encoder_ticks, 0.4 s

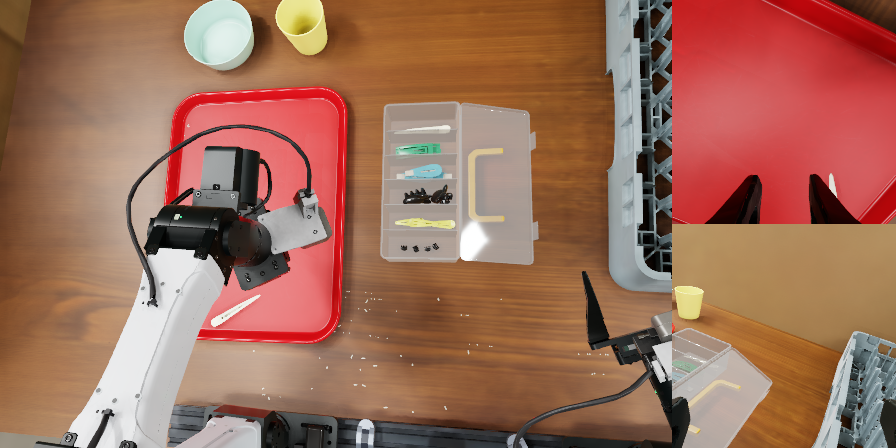R joints -2 2 2 0 -21 -13, 237 -194 206, 94 34 -2, 34 -92 22, 94. L joints 0 84 58 -57 -2 63, 263 245 109, 11 1 -99, -90 -43 -10, 25. Camera 149 3 869, 19 19 -96, 5 -98 -18
2023,2073,2069,2052,1806,1895,94,2045,2998,2702,1395,2029,2764,25

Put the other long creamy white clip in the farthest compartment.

2023,2073,2069,2052,1806,1895,94,2200,2868,2555,1433,2025,2873,26
